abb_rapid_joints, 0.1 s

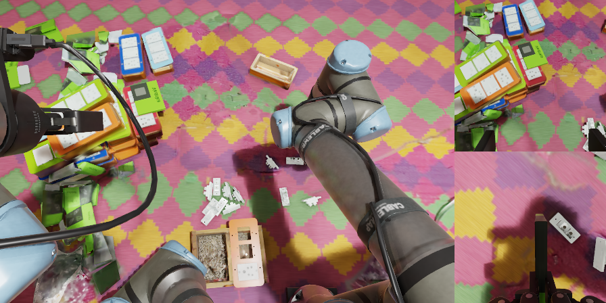R joints -75 -97 -115 -57 90 -208, 508 -236 137, 0 0 -100, -68 74 0, 9. L joints -44 -48 -103 -97 71 41, 329 255 491, 50 2 -87, 2 -100 -2, 87. Camera 117 1 874, 39 1 -92, 1 -100 0
T_ROB_R: MoveAbsJ [-75.4,-96.8,-114.7,-56.9,89.6,-208.0], vmax, fine, tool0;
T_ROB_R: g_MoveTo 9.0;
T_ROB_L: MoveAbsJ [-43.7,-47.8,-103.2,-96.9,71.4,41.4], vmax, fine, tool0;
T_ROB_L: g_MoveTo 87.3;

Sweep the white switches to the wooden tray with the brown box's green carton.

T_ROB_R: MoveAbsJ [-75.3,-99.2,-117.0,-52.2,89.6,-207.9], vmax, fine, tool0;
T_ROB_R: g_MoveTo 0.0;
